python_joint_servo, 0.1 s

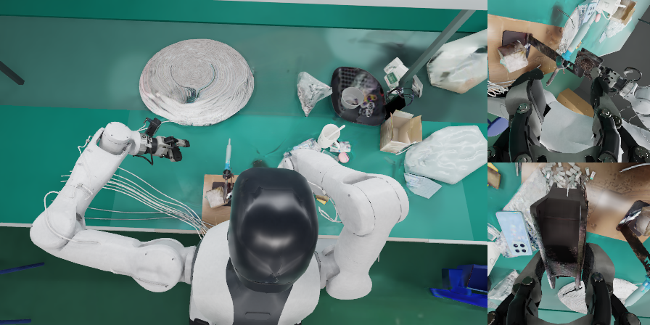R joints -106 95 110 -124 -90 -5 -30, 298 -125 229, 0 3 -100, -32 95 3, 47. L joints -24 -10 27 -97 -67 18 -60, 399 269 293, 15 -77 -62, 39 -53 75, 52. Camera 20 40 1330, 31 0 -95, 4 -100 1
right.servo_j([-1.846, 1.664, 1.921, -2.168, -1.567, -0.095, -0.521])
right.gripper.move(0.047)
left.servo_j([-0.410, -0.177, 0.476, -1.690, -1.175, 0.310, -1.042])
left.gripper.move(0.052)

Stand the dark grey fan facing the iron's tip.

right.servo_j([-1.985, 1.802, 2.043, -2.044, -1.516, -0.145, -0.501])
right.gripper.move(0.001)
